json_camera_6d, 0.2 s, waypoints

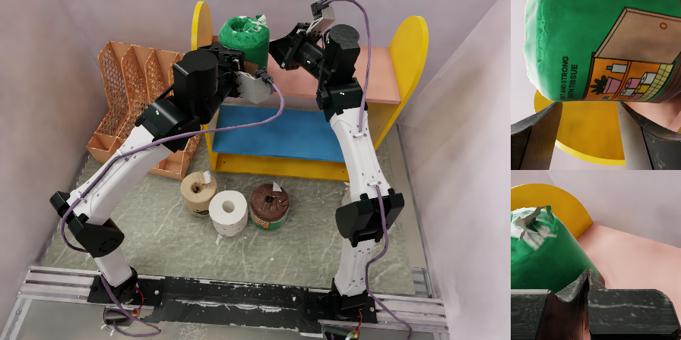R 37 -304 731, -67 -68 31, 63 -30 71, 0. L -76 -256 683, 34 -74 58, 11 65 76, 55. Camera 933, 2 -52 -85
{"right": {"position": [0.037, -0.304, 0.731], "rotation": [0.391, -0.668, -0.633, 0.635, -0.302, 0.711], "gripper": 0.000}, "left": {"position": [-0.076, -0.256, 0.683], "rotation": [0.934, 0.194, -0.299, 0.108, 0.645, 0.756], "gripper": 0.055}}

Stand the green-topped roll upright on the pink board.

{"right": {"position": [0.054, -0.300, 0.705], "rotation": [0.397, -0.639, -0.658, 0.616, -0.345, 0.708], "gripper": 0.000}, "left": {"position": [-0.095, -0.247, 0.688], "rotation": [0.949, 0.165, -0.269, 0.092, 0.670, 0.736], "gripper": 0.055}}
